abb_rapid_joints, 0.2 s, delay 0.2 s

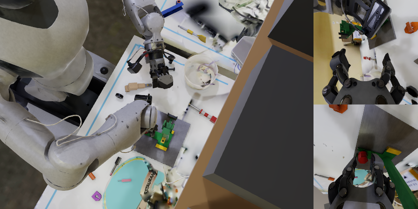R joints 10 -77 -43 -89 -24 -24 42, 363 -59 47, 2 3 -100, 93 37 3, 39. L joints 95 -47 -67 -115 138 -20 16, 352 100 149, 53 -74 -42, -50 13 -86, 100. Camera 508 -254 1199, -13 26 -96, 90 44 0
T_ROB_R: MoveAbsJ [10.1,-77.2,-42.7,-89.2,-24.3,-24.0,42.3], vmax, fine, tool0;
T_ROB_R: g_MoveTo 39.2;
T_ROB_L: MoveAbsJ [95.0,-46.8,-66.8,-115.2,138.2,-19.8,16.1], vmax, fine, tool0;
T_ROB_L: g_MoveTo 100.4;

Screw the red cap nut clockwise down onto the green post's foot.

T_ROB_R: MoveAbsJ [12.8,-79.5,-46.5,-89.5,-59.9,-41.1,18.2], vmax, fine, tool0;
T_ROB_R: g_MoveTo 40.5;
T_ROB_L: g_MoveTo 99.9;
